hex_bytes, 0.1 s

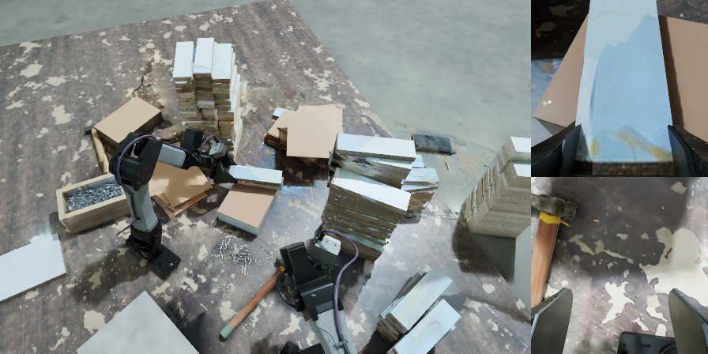R 131 902 314, 30 77 56, 89 -1 -46, 69. L -97 1008 746, 97 21 -14, -14 0 -99, 51. Camera 1103, 1 81 59, 100 -1 0

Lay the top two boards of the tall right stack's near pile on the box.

80080080080080080030B7CF807803800800800E3E
